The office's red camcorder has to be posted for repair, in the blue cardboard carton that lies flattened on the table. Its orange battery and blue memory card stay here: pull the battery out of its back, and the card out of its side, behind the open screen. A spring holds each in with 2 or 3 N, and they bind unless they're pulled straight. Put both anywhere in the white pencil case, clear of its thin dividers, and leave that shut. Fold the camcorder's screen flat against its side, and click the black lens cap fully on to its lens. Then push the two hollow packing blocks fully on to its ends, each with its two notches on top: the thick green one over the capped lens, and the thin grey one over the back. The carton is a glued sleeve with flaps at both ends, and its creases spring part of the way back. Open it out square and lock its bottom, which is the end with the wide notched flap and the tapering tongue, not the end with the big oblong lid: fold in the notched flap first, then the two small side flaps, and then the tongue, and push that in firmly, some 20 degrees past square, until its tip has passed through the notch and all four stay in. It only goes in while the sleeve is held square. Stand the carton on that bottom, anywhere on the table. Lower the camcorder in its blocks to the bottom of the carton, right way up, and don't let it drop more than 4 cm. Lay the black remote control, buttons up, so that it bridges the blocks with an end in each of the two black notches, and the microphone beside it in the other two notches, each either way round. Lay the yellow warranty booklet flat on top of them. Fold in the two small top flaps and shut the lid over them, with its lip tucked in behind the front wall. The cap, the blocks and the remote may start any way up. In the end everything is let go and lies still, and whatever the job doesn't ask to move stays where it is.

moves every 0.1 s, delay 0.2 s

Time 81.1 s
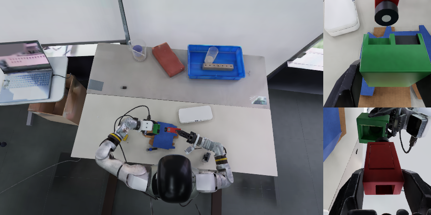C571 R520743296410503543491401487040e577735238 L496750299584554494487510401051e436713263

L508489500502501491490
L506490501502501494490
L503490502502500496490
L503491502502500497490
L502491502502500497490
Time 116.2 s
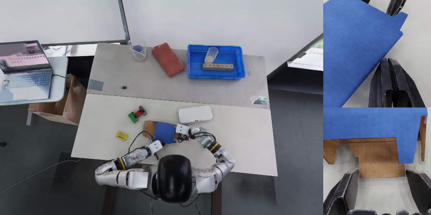C571 R525773298444582511519500598054e577726257 L506765282575553539547498412000e433723242

R500497499 L482486485
R500497499 L484484484
R500497500500500501514 L483483492504505495514
R500497501501500501513 L477486496505509494507
R506484499502501505494 L471492503505513494507
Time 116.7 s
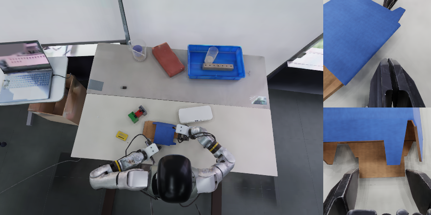C571 R525773297445583509519502598056e578726256 L500762275575554538547497412003e430716239

R512471498503502509486 L474494509505516493500
R509469499504501510491 L481496512504512494500
R497463502507499516473 L477499512503512495509
R493462500508499520474 L474499512503514494509
R494461499508500522460 L472501517504515494518
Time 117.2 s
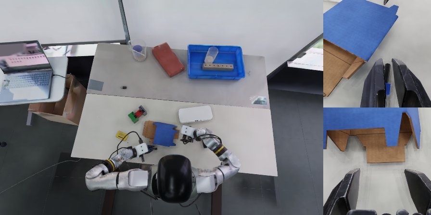C571 R529767294439578509520505598040e582723251 L490762275586546522527495404013e429711240

R493462500508500521473 L476500518504514495514
R494466502508500518487 L480500518503511497508
R496475504507500512500 L486500513502505499500
R497483506506500506500 L489499513502503499519
R498488506505500503500 L492498514502504498519
